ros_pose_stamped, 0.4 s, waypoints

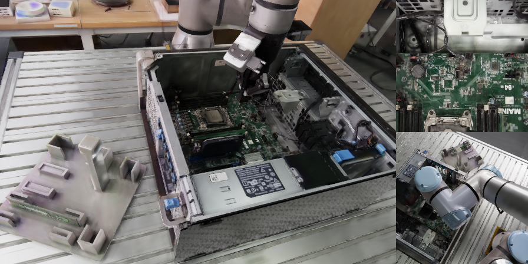R 371 0 129, 0 0 -100, 100 -1 0, 2. Camera 760 -284 489, -62 30 -73, 30 95 13
pose: {position: {x: 0.3712, y: 0.0003, z: 0.1286}, orientation: {x: 0.710, y: 0.704, z: -0.002, w: 0.001}}
gripper: {position: 0.0016}

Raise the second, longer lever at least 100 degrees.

pose: {position: {x: 0.3709, y: 0.0126, z: 0.1286}, orientation: {x: 0.710, y: 0.704, z: -0.001, w: 0.000}}
gripper: {position: 0.0000}
